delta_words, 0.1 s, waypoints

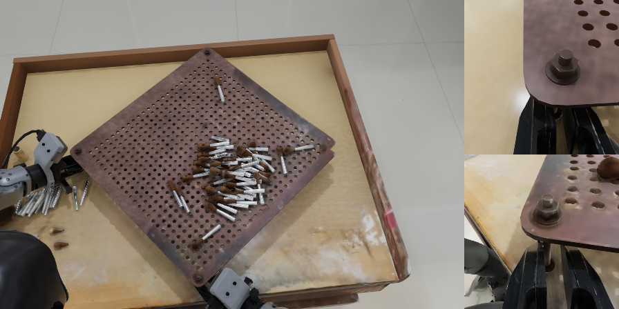R -57 765 190, -78 35 52, 56 2 83, 13. L -311 769 452, 67 43 61, 67 0 -74, 9. Camera 788, 0 86 52, 100 0 0

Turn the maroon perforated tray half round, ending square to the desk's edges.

R right 20 up 2 away 9 tipaway 2 cw 3 tipright 1 close 2 L right 6 down 4 near 16 tipnear 2 cw 4 tipright 1 close 9
